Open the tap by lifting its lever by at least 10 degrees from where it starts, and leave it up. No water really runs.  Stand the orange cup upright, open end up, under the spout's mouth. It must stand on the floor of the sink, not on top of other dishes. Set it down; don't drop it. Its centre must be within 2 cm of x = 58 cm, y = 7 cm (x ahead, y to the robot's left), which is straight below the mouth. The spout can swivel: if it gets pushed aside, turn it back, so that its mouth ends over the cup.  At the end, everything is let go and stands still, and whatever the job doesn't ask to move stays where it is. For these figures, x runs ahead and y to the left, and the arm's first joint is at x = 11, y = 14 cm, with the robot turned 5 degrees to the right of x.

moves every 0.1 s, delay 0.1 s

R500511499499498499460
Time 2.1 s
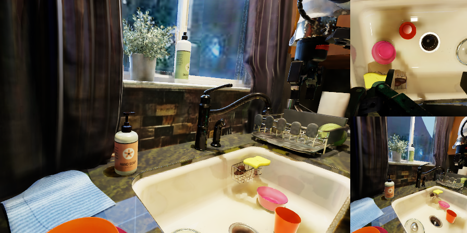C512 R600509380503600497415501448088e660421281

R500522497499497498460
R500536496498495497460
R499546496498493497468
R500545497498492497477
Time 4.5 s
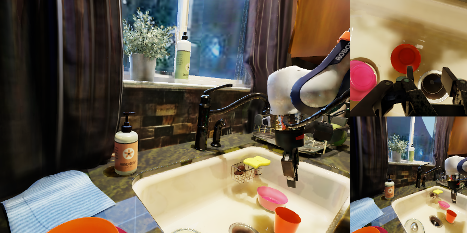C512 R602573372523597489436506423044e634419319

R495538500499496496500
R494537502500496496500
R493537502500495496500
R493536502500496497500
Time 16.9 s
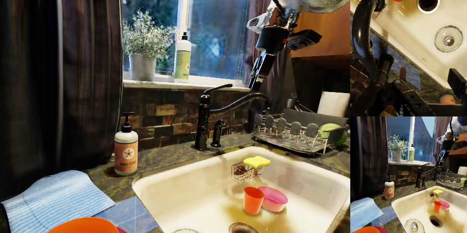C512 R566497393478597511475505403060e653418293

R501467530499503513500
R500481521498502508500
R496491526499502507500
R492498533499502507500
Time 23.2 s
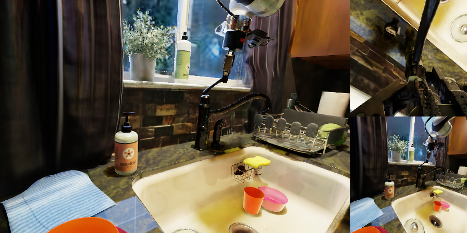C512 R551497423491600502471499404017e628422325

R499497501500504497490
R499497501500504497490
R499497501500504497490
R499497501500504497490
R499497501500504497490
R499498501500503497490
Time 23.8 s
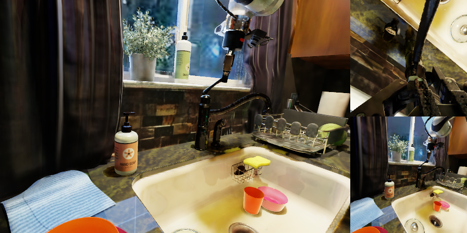C512 R551496423492600502471499404017e628422325

R500498501500503498490
hold
hold
R501499500500501500540
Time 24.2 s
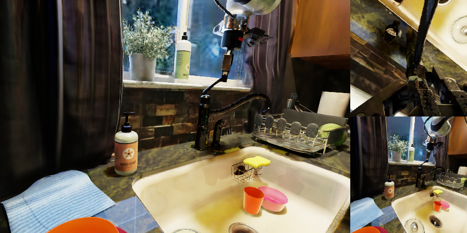C512 R550496423494600502469500405017e627422326

R501498500500501500540
R505493499500501500540
R511491498500500500540
R521484495500500500540
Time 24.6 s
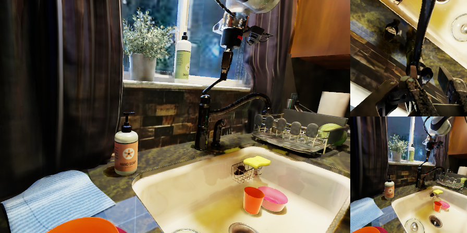C512 R549494423493600502468500405039e627422326

R528477492500499500540
R535469489500499499536
R538464487500498499528
R531475489500498500519
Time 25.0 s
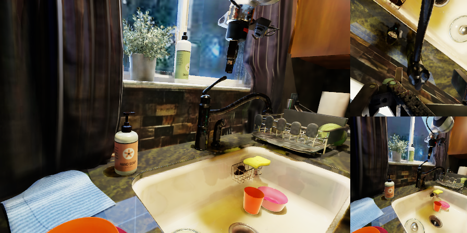C512 R555487422493600502466500406074e630421324

R522487493500497500510
R514500496500497500500
R510507498499496499500
R509510499499496499500
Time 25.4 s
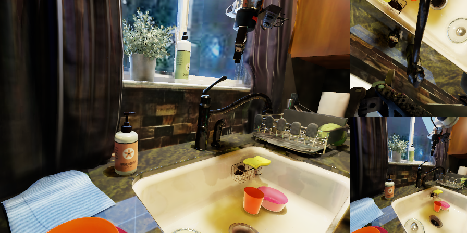C512 R559480420493600503465500406089e633420320

R509510499499496499500
R509509500500496499500
R509509500500496499500
R509509500500496499500
R508509500500496499500
R508509499500496499500
R508509499499497500500
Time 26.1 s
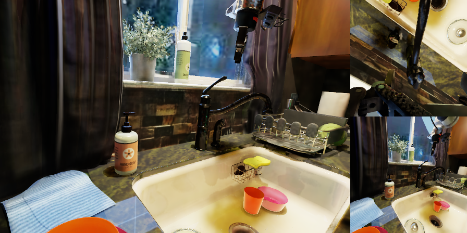C512 R559480420494600503465500406089e633420320

R507507500
R507507500
R506506500
R506506499
R506506499
R506506499
R506506499
R506506499
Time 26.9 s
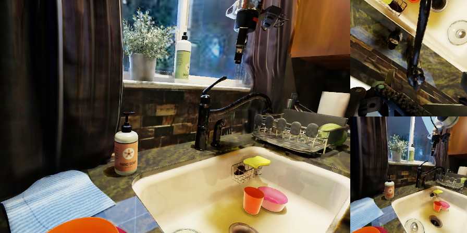C512 R560481420494600502466500406089e633420320

R505506499
R503504499
hold
hold
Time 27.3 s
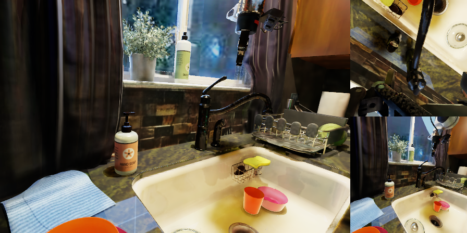C512 R561482420495600501468500405089e634420320

R498499499
R498499499
R498499499
R498499499
R498499499
R498499499
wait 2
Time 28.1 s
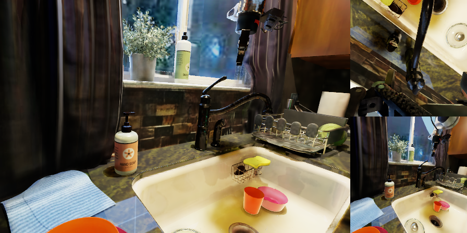C512 R561482420494600502468499405089e634420320

hold
hold
hold
hold
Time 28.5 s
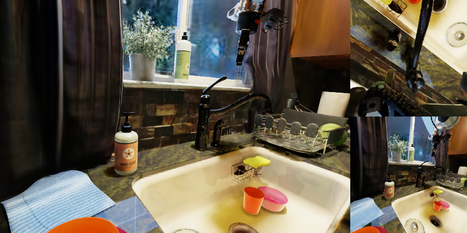C512 R561482419493600502468500405089e634419320

hold
hold
hold
hold
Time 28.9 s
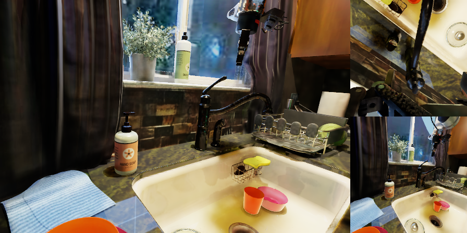C512 R561482419493600502468500405089e634419320

hold
hold
hold
hold
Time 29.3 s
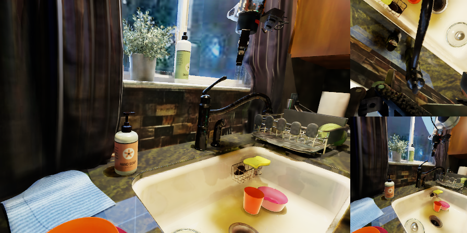C512 R561482419493600502468500405089e634419320

hold
hold
hold
hold
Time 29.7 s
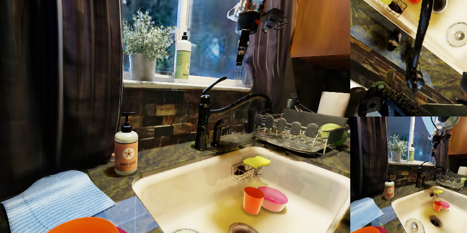C512 R561482419493600502468500405089e634419320

done
